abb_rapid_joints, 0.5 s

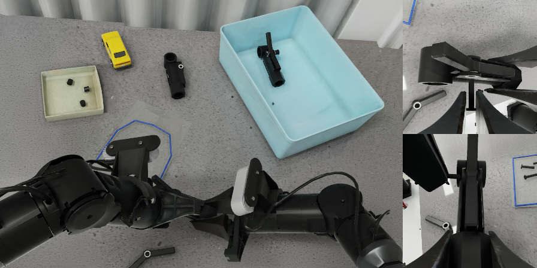R joints 8 73 -36 72 60 -95, 204 -80 102, 13 85 -52, 93 -29 -24, 30. L joints -56 81 -74 -7 56 -47, 195 -13 145, 20 -46 -86, -12 -89 45, 7. Camera 0 -3 714, 50 -10 -86, -2 -99 11
T_ROB_R: MoveAbsJ [7.9,72.9,-35.8,71.8,60.4,-94.9], vmax, fine, tool0;
T_ROB_R: g_MoveTo 30.0;
T_ROB_L: MoveAbsJ [-55.8,81.4,-74.1,-6.8,55.7,-47.3], vmax, fine, tool0;
T_ROB_L: g_MoveTo 6.6;

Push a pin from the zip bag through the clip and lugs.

T_ROB_R: g_MoveTo 0.0;
T_ROB_L: MoveAbsJ [-55.2,82.0,-74.5,-7.1,55.4,-46.5], vmax, fine, tool0;
T_ROB_L: g_MoveTo 0.0;
